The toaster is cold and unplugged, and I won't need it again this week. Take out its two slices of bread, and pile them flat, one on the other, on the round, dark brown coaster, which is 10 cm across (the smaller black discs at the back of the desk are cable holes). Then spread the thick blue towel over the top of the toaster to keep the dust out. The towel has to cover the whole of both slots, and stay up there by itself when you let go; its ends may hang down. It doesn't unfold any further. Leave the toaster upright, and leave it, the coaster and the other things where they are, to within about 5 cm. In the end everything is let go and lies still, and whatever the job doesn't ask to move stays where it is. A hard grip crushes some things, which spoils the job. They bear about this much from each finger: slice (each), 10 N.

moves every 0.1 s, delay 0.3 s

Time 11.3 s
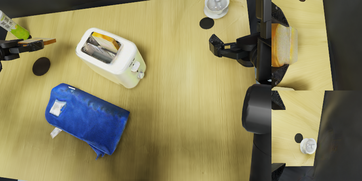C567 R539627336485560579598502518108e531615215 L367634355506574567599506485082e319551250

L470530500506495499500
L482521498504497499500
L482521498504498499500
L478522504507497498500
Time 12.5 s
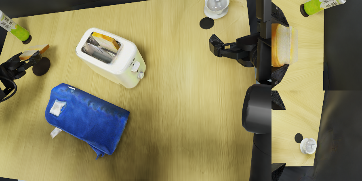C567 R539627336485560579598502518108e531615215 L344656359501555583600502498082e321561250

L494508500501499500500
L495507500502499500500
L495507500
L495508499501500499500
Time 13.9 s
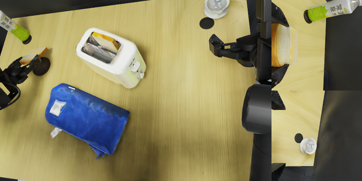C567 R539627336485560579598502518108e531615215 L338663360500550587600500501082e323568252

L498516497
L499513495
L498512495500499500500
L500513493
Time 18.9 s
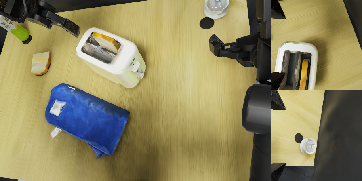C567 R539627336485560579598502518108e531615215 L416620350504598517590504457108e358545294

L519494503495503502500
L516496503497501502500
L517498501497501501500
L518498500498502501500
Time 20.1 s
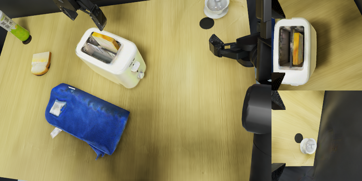C567 R539627336485560579598502518108e531615215 L436618349500600500587500450108e389540301

L504500500
L502500500e504493499
Le503493499
L498497503
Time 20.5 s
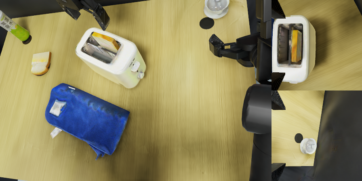C567 R539627336485560579598502518108e531615215 L439618348500600500587500450108e390539301

L499498502
hold
hold
hold
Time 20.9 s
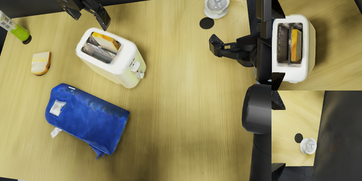C567 R539627336485560579598502518108e531615215 L439618349500600500587500450108e391538301

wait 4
L500506500500500500495
L500512500500500500495
L501522499
L501528499
L502529498
L502525498
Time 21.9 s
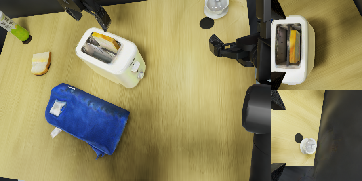C567 R539627336485560579598502518108e531615215 L439622349499600501586502450104e391540302

L502517498
L502514498
L502513499
L502513498
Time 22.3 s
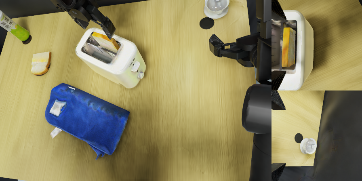C567 R539627336485560579598502518108e531615215 L438632349499600501586501450103e392546302

L502510499e502500500
L502509499e502498500
L498507501
L499507500
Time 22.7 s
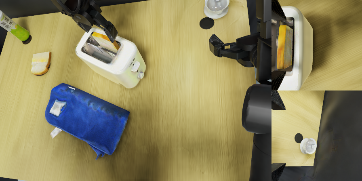C567 R539627336485560579598502518108e531615215 L439636349500600500587500450103e392548302

L501508499
L501507498
L501503498
hold
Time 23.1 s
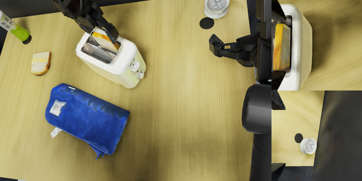C567 R539627336485560579598502518108e531615215 L439639349499600501587501450103e393548302

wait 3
L500501500499499499495
L500500500499499499495
L500500500500500500495
L501499499500501500494
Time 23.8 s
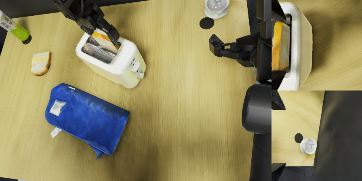C567 R539627336485560579598502518108e531615215 L439639349500600500587500450103e393548302

L501499500500500500494
L500499500500500500494
L500499500500500500494
L500499501500500500494
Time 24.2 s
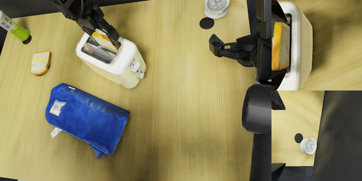C567 R539627336485560579598502518108e531615215 L439639349500600500587500450095e393549302

L499499501500500500494
L499500501500500500494
L500500500500500500494
L500500500500500500494
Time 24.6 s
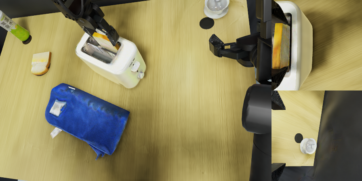C567 R539627336485560579598502518108e531615215 L439639349500600500587500450089e393548302

L499500500500500500495
hold
hold
L500494500500500500507
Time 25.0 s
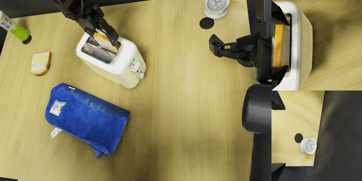C567 R539627336485560579598502518108e531615215 L439639349500600500587500450086e393548302

L500487500
L499472500
L499461500
L497456501
L496455501502500500500
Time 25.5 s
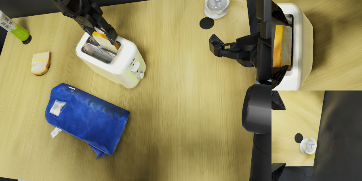C567 R539627336485560579598502518108e531615215 L439632348500600499587499450086e391544302

L483466503506498499500
L472477504509496498500
L479489500505497499500
L481496499505498498500
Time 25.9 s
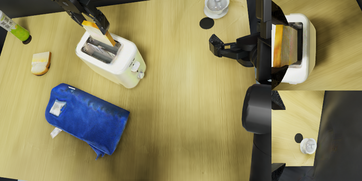C567 R539627336485560579598502518108e531615215 L437617349501600503587501451086e385537301

L473502501508497497500
L464502502510495497500
L481501498506497497500
L480502497506498498500
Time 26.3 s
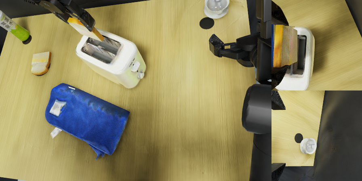C567 R539627336485560579598502518108e531615215 L424616350502599514590504457086e368534297

L472503500508497497500
L465504500509495496500
L479503498506497498500
L480503497506497498500
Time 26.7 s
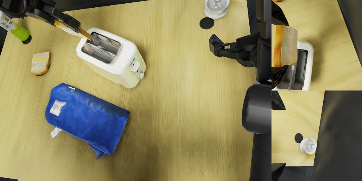C567 R539627336485560579598502518108e531615215 L411616351505596528593506463086e350536289

L473503501508496497500
L464505501509495496500
L479503498506497498500
L480506498505497498500
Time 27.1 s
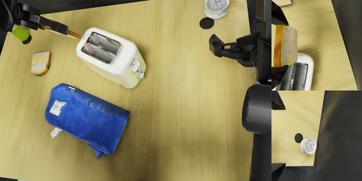C567 R539627336485560579598502518108e531615215 L401617352505593537594508468086e339539281

L474508501508497497500
L465512500509495497500
L481509497505497498500
L484513497504498498500
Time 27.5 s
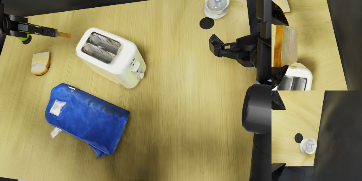C567 R539627336485560579598502518108e531615215 L390619353506587548596508474086e330543271

L478518500506497497500
L469525498506495498500
L482518496504498499500
L484518496504498498500
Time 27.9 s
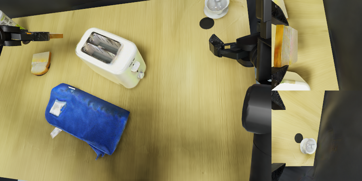C567 R539627336485560579598502518108e531615215 L381623354506582558597507479086e324546261

L478520500506497497500
L471527497506496498500
L482519496503497499500
L482520496503497498500
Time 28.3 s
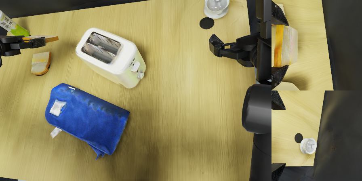C567 R539627336485560579598502518108e531615215 L372630355506576565598507483086e320549253

L477520501507497497500
L468529497506495498500
L480521496503497499500
L480519497504497499500
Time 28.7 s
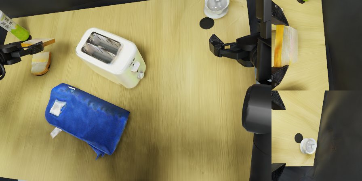C567 R539627336485560579598502518108e531615215 L363637356505569572599505488086e319552248

L476520501507496498500
L469529497506496498500
L481521496503498499500
L482518496502497499500
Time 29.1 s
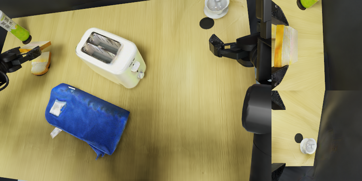C567 R539627336485560579598502518108e531615215 L353644356503562579600504494086e318554245

L484515501505498498500
L482518498504498499500
L486516497502498500500
L489512498502498499500
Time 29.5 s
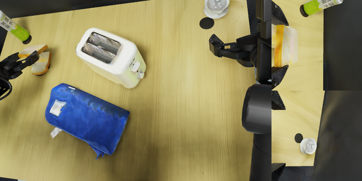C567 R539627336485560579598502518108e531615215 L345650356501556583600502497086e319557246

L492509499e502509499
L493509498501499500500e501508498
L494506499
L494507498501499499500
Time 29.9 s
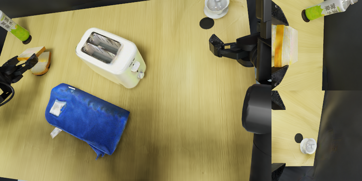C567 R539627336485560579598502518108e531615215 L341655356500553585600501499086e320560248

L494505501502499499500
L494507499
L496506498501499500500
L498503499
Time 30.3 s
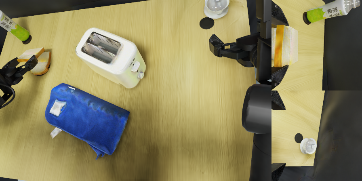C567 R539627336485560579598502518108e531615215 L338657356499550586600501501086e320562248

L500502499
hold
hold
L499506500
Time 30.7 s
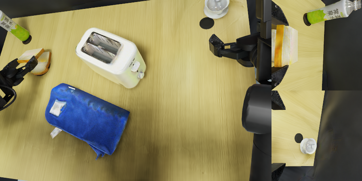C567 R539627336485560579598502518108e531615215 L337658356499550587600500501086e321563249

L500512500
L501520499499501499500
L501523499
L499516499
L501513496
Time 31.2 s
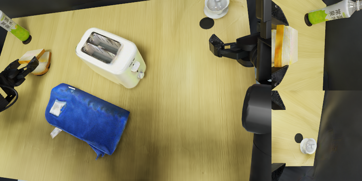C567 R539627336485560579598502518108e531615215 L337662356499550587600500501086e322565250

L500512494
L501514493
L501513493
L501511495
